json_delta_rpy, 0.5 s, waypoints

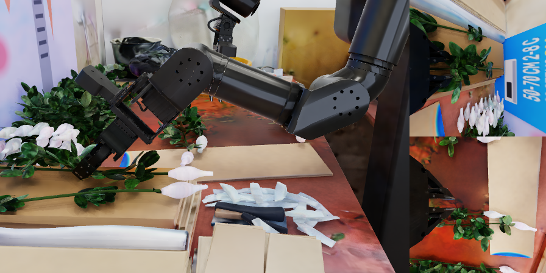R 339 -249 121, 10 8 -99, 99 13 11, 20. L 588 257 104, 71 -4 -71, -7 -100 -1, 31. Camera 319 1005 452, 4 -94 -34, -100 -4 0

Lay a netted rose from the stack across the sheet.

{"right": {"position": {"x": -112.4, "y": -61.0, "z": -2.5}, "rotation": {"roll": 4.6, "pitch": 3.3, "yaw": -4.0}, "grip": 0.25}, "left": {"position": {"x": 1.1, "y": -1.7, "z": -2.0}, "rotation": {"roll": 0.1, "pitch": 0.1, "yaw": -0.1}, "grip": 0.04}}
